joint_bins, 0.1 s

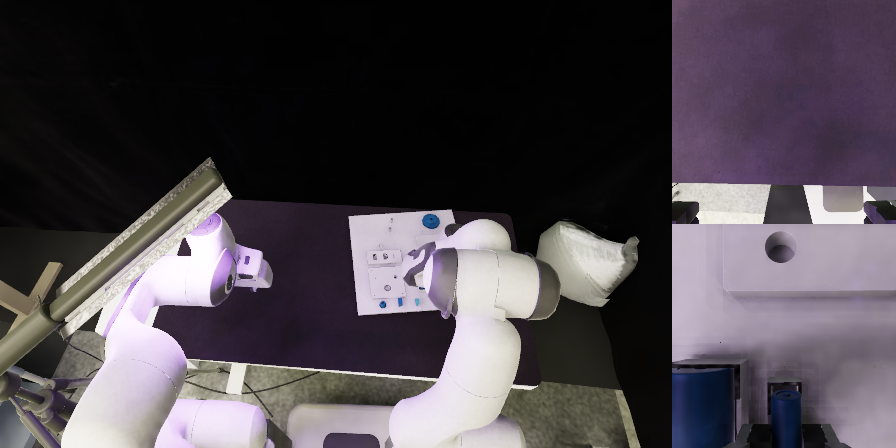R joints -9 24 0 -138 2 163 30, 484 -330 37, 1 0 -100, 8 -100 0, 13. L joints -1 -39 0 -159 1 120 46, 328 243 305, 0 1 -100, -5 -100 -1, 78. Camera -102 -42 1215, 56 3 -83, 2 -100 -3

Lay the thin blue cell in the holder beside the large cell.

128 128 128 128 128 128 128 0 128 128 128 128 128 128 128 255
